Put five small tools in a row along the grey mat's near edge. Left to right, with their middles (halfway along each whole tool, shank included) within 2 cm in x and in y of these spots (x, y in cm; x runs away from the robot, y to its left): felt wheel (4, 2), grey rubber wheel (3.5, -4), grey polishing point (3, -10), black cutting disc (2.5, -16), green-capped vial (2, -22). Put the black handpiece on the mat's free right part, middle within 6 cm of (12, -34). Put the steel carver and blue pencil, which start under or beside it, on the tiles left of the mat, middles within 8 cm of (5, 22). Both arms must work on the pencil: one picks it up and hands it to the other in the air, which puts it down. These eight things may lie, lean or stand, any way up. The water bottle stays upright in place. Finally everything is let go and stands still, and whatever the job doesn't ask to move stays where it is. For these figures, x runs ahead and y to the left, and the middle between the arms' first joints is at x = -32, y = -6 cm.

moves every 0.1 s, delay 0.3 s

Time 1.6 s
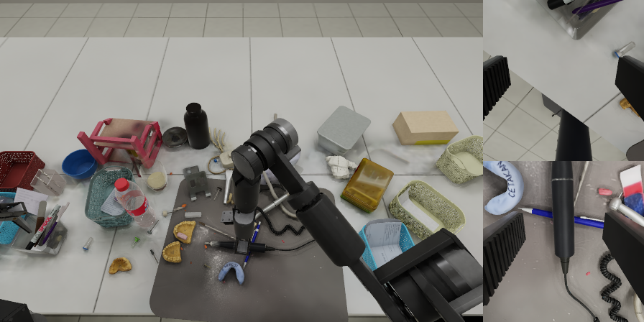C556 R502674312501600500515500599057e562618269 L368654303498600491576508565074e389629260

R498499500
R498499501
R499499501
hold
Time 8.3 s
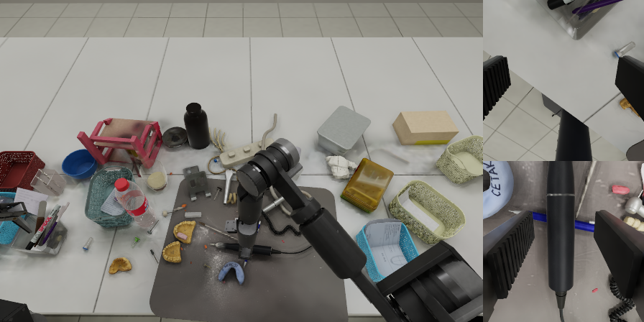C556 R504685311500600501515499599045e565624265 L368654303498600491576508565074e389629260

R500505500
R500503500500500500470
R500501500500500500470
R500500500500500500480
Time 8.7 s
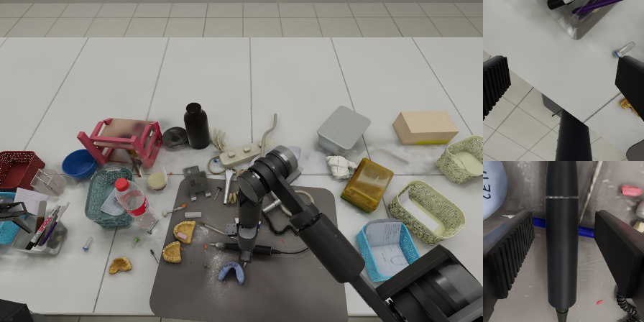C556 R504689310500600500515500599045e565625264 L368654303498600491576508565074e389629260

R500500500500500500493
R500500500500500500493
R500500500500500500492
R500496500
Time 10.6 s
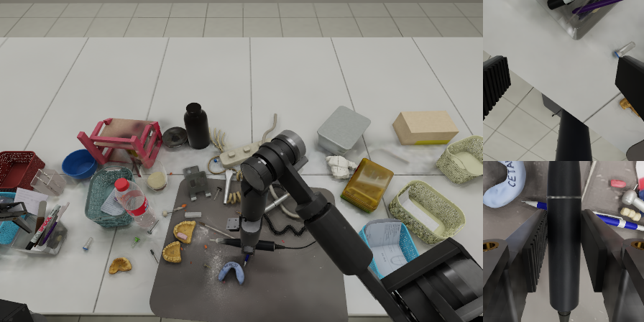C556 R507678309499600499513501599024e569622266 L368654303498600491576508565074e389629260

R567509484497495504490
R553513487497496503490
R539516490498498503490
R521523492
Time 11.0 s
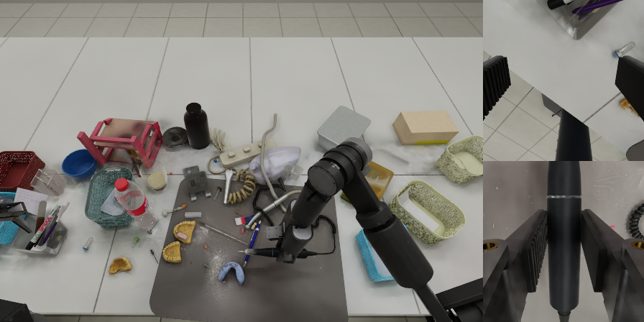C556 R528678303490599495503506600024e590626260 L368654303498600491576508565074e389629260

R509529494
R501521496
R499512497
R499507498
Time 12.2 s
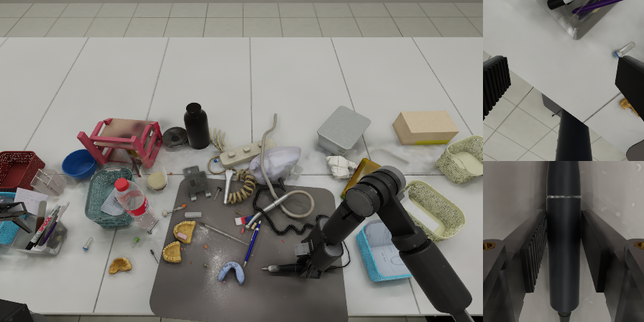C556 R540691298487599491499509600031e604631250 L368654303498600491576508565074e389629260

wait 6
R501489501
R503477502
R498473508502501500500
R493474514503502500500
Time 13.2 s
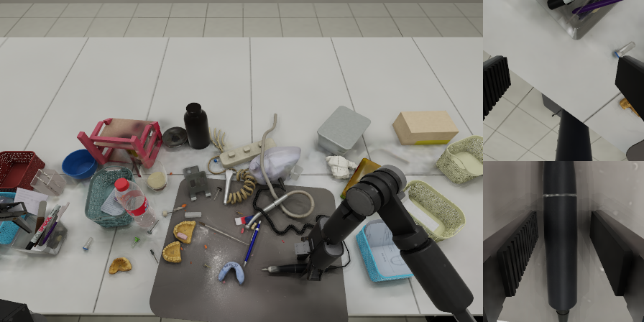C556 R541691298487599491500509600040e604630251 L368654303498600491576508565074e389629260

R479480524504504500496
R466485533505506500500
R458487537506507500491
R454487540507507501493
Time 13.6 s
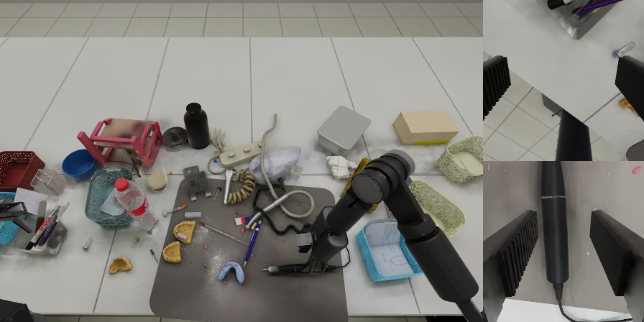C556 R539681302487599494503507600040e601626255 L368654303498600491576508565074e389629260

R452490541506506501492
R452493540505506500500
R451494541506507500488
R451495540507508500491
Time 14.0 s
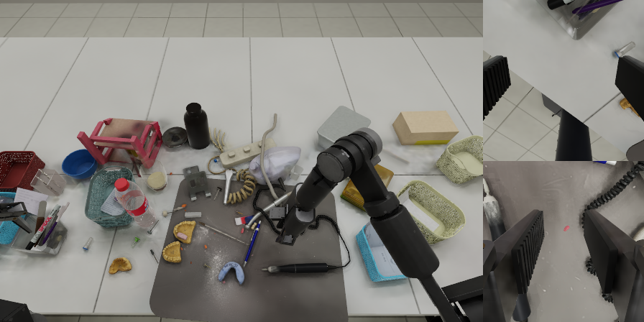C556 R523676319487599504514498599030e587623263 L368654303498600491576508565074e389629260

R451498540508509499494
R451499539508509499500
R455500534506508500500
R458500532506507499500
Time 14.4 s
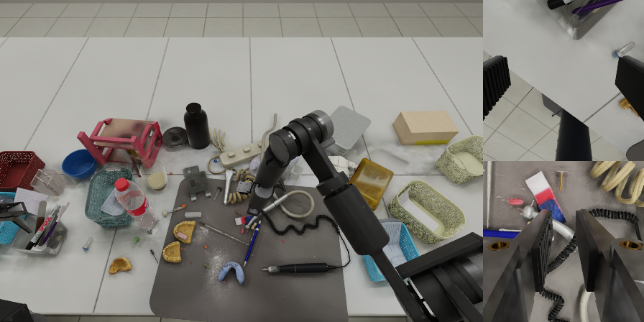C556 R507675335489598514525489596018e570618269 L368654303498600491576508565074e389629260

R469500521504504499500
R479499511502502500500
R490499505
R496499501
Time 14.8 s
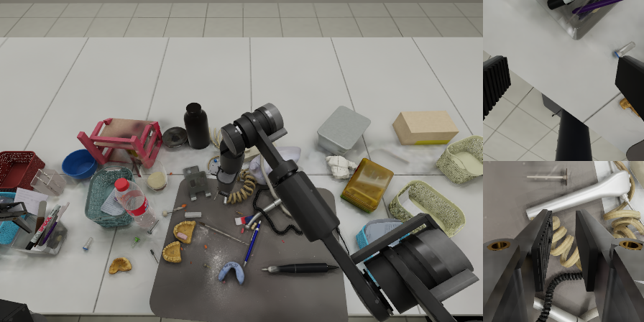C556 R488677352494596526538478590017e550609272 L368654303498600491576508565074e389629260

hold
hold
hold
R494510504
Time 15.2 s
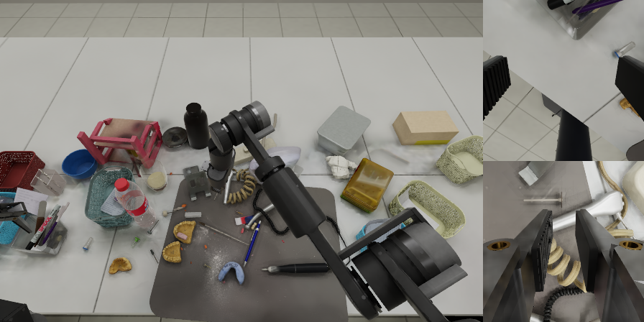C556 R485676354495596528539476589017e545606273 L368654303498600491576508565074e389629260

R488519508
R489524506
R491525506
R495519504
R497511502
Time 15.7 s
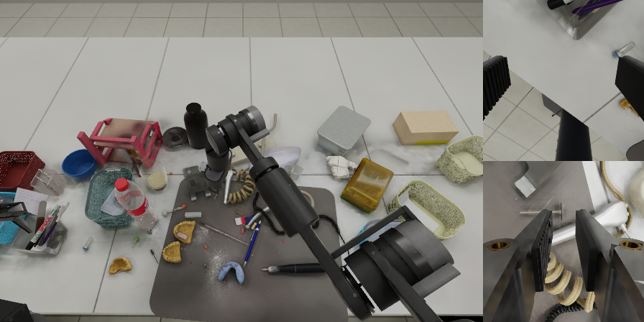C556 R483682357494596528539476589017e541604272 L368654303498600491576508565074e389629260

R499506501
R500504500
R500502500500500500482
R499501500500500500482
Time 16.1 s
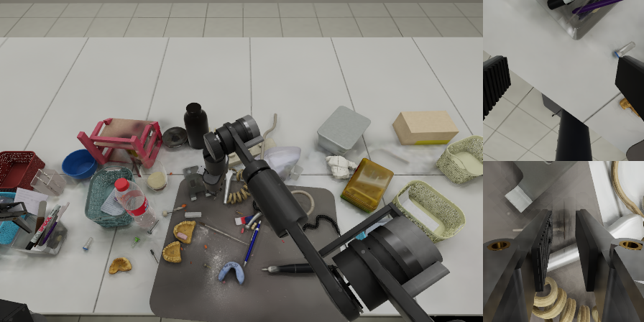C556 R481689358494596528540477589017e536601272 L368654303498600491576508565074e389629260

R499500500500499500491
hold
hold
hold
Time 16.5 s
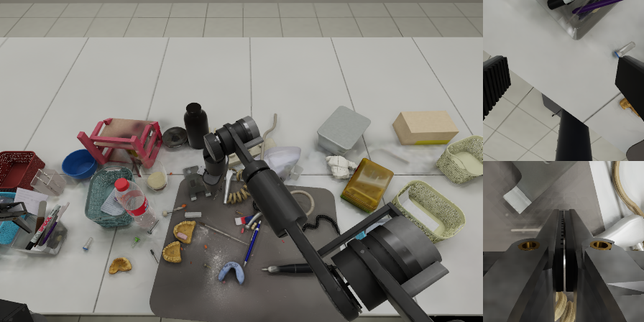C556 R481689359494596528539477589001e536601272 L368654303498600491576508565074e389629260

R501497499
R501493498
R501486497
R502481495
R502481496
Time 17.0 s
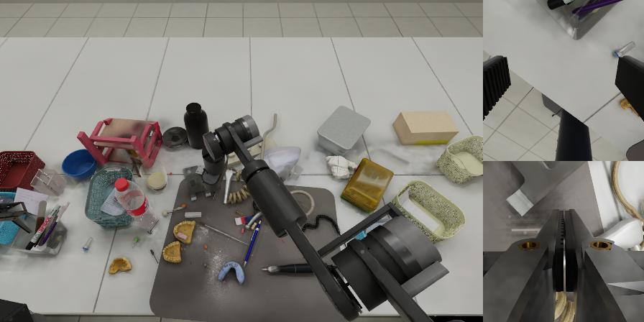C556 R480688359494596528539476589001e536601272 L368654303498600491576508565074e389629260

R502484497e512498504
R501491498e509497504
R504497502
hold
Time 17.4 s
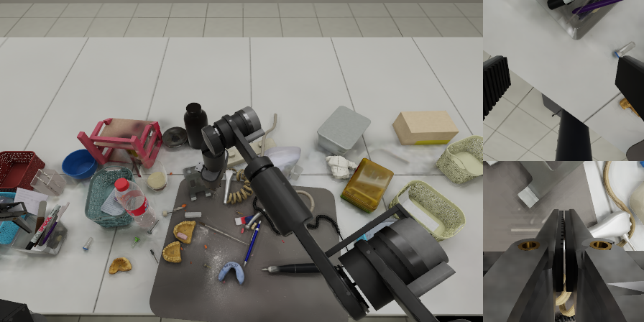C556 R480681356493596528539477589001e539603272 L368654303498600491576508565074e389629260

hold
hold
R502499490499499500499
R504499480498497499499
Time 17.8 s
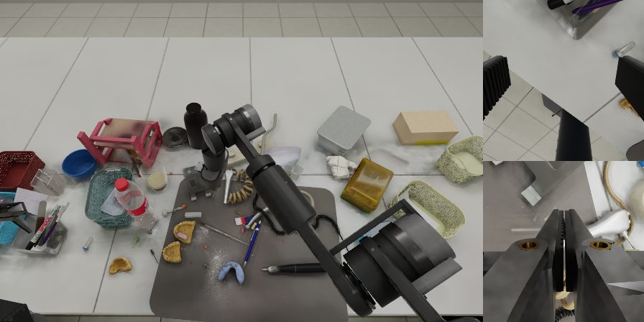C556 R481680356494596528539477589001e542603273 L368654303498600491576508565074e389629260

R508499464496494498499
R511499451494492498499
R513500445494490498499
R515501442493490498499
R515501441494491497499
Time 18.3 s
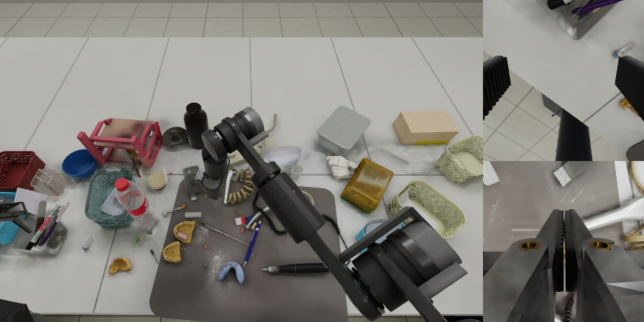C556 R483678344494597523532480593001e547608272 L368654303498600491576508565074e389629260

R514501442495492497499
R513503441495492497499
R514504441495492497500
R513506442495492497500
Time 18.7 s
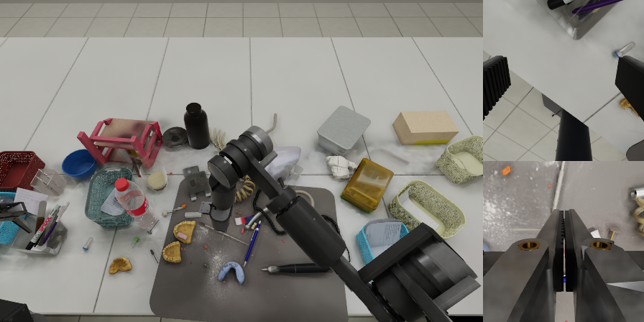C556 R488677320495599513519488598000e557617269 L368654303498600491576508565074e389629260

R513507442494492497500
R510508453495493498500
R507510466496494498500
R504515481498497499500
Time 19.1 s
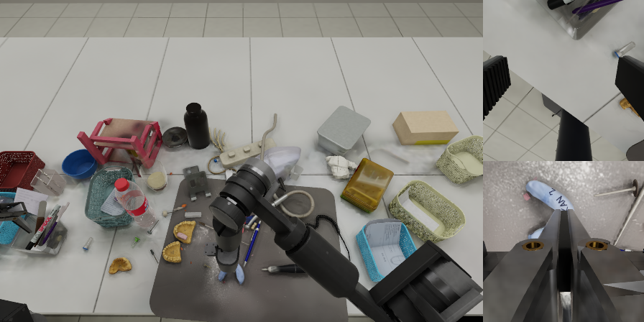C556 R494679295498600504507496600000e563624264 L368654303498600491576508565074e389629260

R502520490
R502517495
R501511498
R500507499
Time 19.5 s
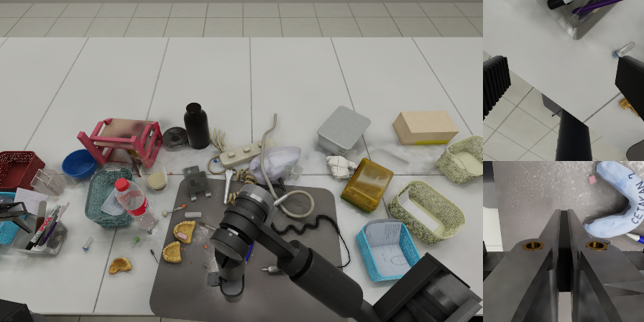C556 R496684283500600500500500600000e566629260 L368654303498600491576508565074e389629260

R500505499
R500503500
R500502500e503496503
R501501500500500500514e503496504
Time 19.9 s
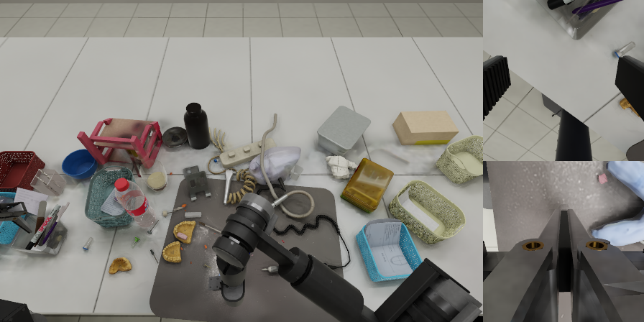C556 R496688282500600500500500600000e567631259 L368654303498600491576508565074e389629260

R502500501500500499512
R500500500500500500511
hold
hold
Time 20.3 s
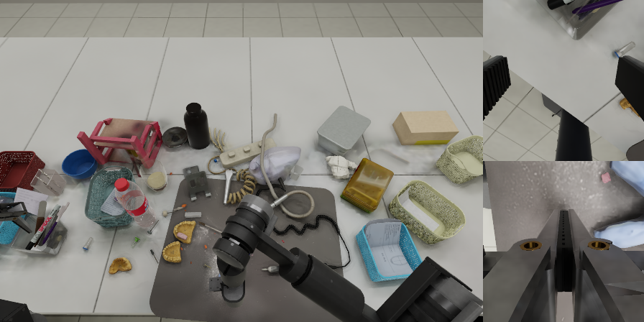C556 R497689281500600500500500600000e568631259 L368654303498600491576508565074e389629260

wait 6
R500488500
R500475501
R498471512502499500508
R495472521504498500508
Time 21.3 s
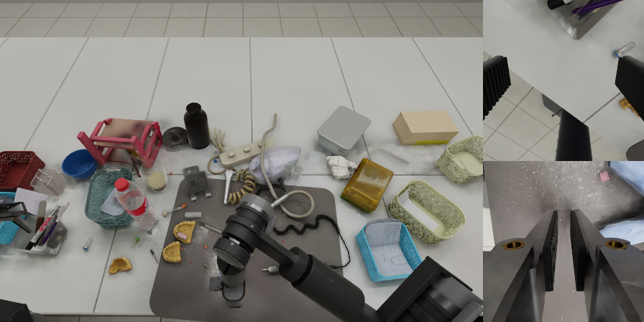C556 R497688281501600499500501600009e568630260 L368654303498600491576508565074e389629260

R492478538506496500507
R490485553508495500500
R490491559509495501500
R490495558510494501500
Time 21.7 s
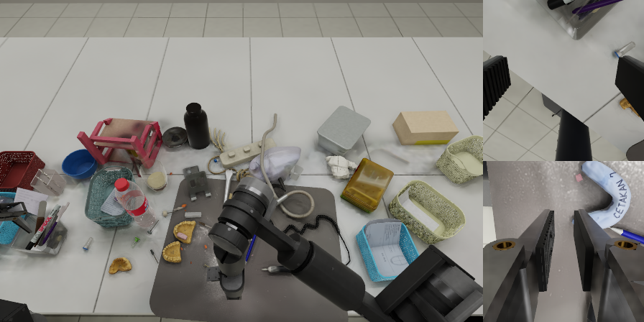C556 R496678288501600503498497600015e566624264 L368654303498600491576508565074e389629260

R494499542507496500500
R496500527504498500500
R497500513
R499499503
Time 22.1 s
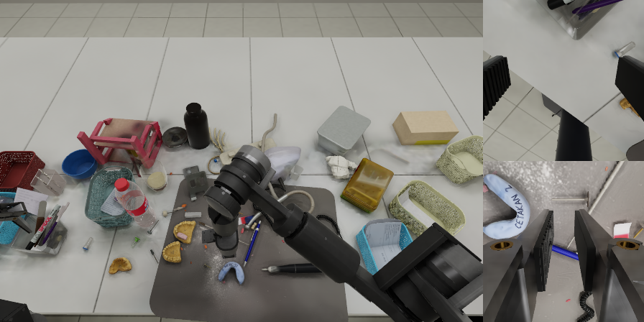C556 R492675311499599515490485598016e563617270 L368654303498600491576508565074e389629260

hold
hold
hold
R497513501
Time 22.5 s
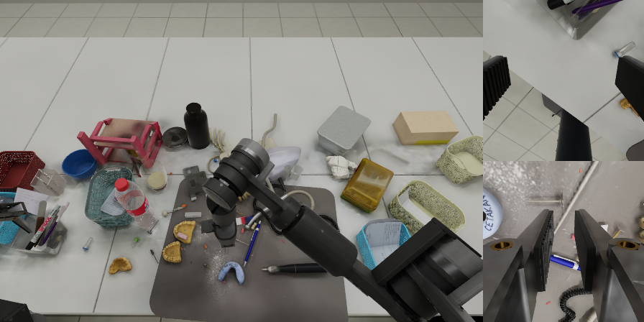C556 R491675316498598518489482598016e562615270 L368654303498600491576508565074e389629260

R495525502
R496530501
R497530502500501500500
R499522501
R500513500
R500507500
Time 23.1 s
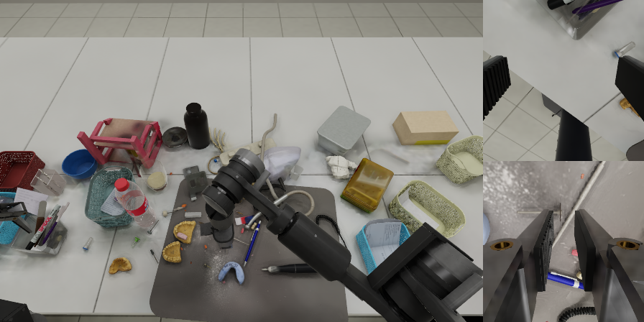C556 R489684317498598519489481598016e561618269 L368654303498600491576508565074e389629260

R500505500
R500503500500500500483
R500501500500500500483
R500500500500500500491
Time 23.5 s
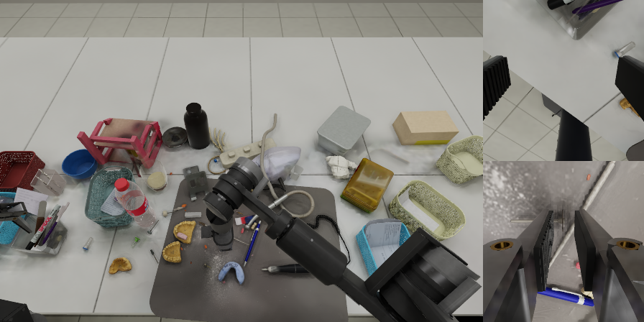C556 R489689318498598519490481598016e561620267 L368654303498600491576508565074e389629260

hold
hold
hold
R500497499
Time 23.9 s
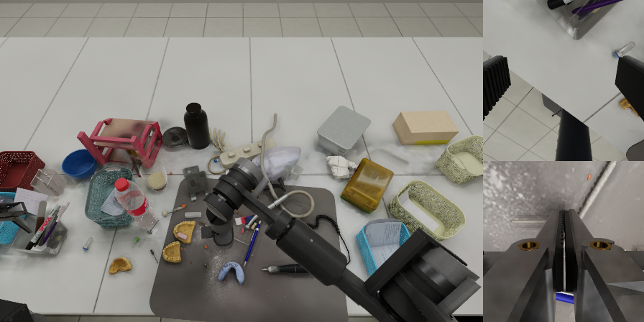C556 R489689318498598519490481598001e561620267 L368654303498600491576508565074e389629260

R500493498
R500485498
R500480497
R500480498
R500482498
R500489499
R500496501
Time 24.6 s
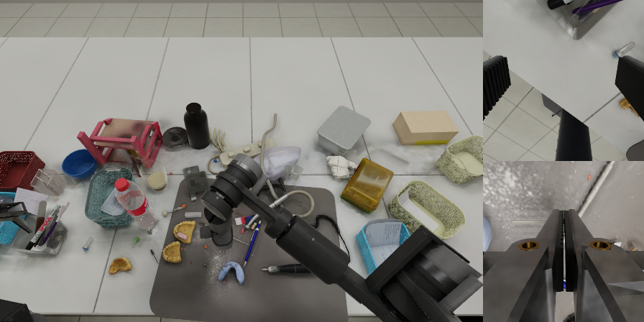C556 R489684316499598518489481598001e561619268 L368654303498600491576508565074e389629260

hold
hold
hold
R503499490498501500499
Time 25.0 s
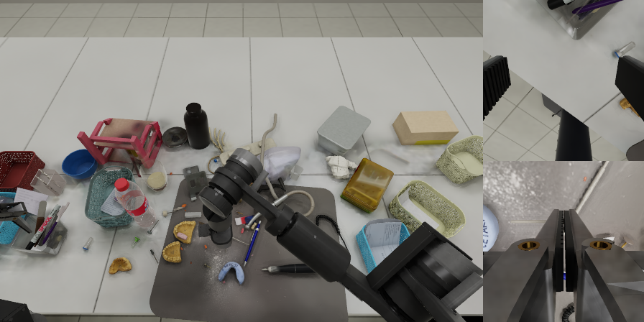C556 R489680316498598519489481598001e561617269 L368654303498600491576508565074e389629260

R505498481497502499499
R509497467494503499499
R512497455492504500499
R514501450492505500499
R515504448493504500499
R512509457493503500499
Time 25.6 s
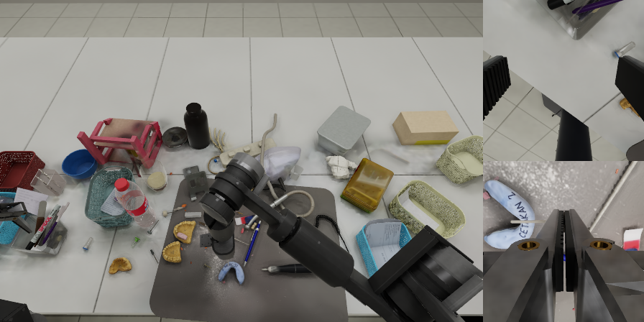C556 R492679305500599512493488599001e563619268 L368654303498600491576508565074e389629260

R510512467494503500499
R506518481497502500499
R503522490
R502517495
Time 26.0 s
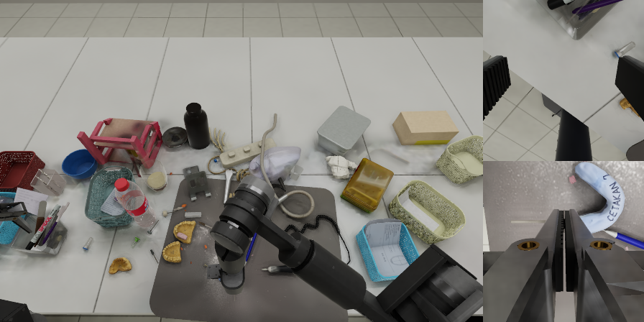C556 R496680287500600503498497600001e566625264 L368654303498600491576508565074e389629260

R501511498
R501507499
R501505499
R500503500
